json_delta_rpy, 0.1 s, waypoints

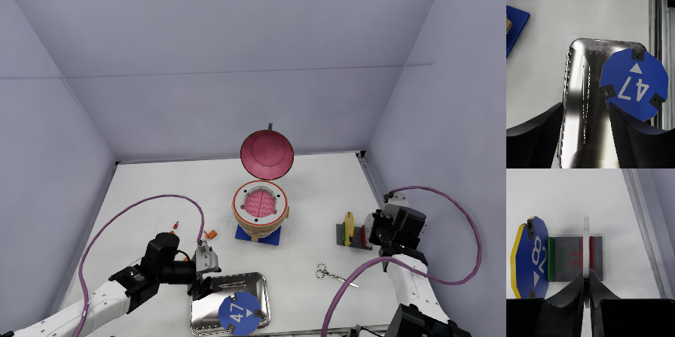R 323 -441 121, 78 -18 -60, -23 -97 -1, 5. L 190 53 122, 9 -89 -46, -99 -13 6, 52. Camera -46 -53 878, 65 -1 -76, -4 -100 -2

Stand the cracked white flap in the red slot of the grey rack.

{"right": {"position": {"x": 0.9, "y": 0.0, "z": -0.6}, "rotation": {"roll": -0.4, "pitch": 0.0, "yaw": 0.2}, "grip": 0.00}, "left": {"position": {"x": 24.6, "y": 10.2, "z": -2.0}, "rotation": {"roll": 6.3, "pitch": 10.9, "yaw": 11.5}, "grip": 0.62}}
